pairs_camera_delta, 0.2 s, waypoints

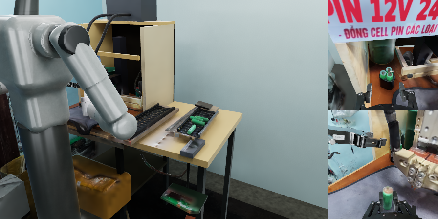R -387 -28 1363, -28 -6 96, 96 -10 28, 18. L -459 -132 1465, 55 4 83, 81 21 -55, 56. Camera 515, 0 -93 -36

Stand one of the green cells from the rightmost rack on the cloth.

R: position x=-1 y=+0 z=+0 rotation rx=+0.0 ry=+0.1 rz=-0.4 grip=+15 | L: position x=+0 y=+0 z=+0 grip=+1
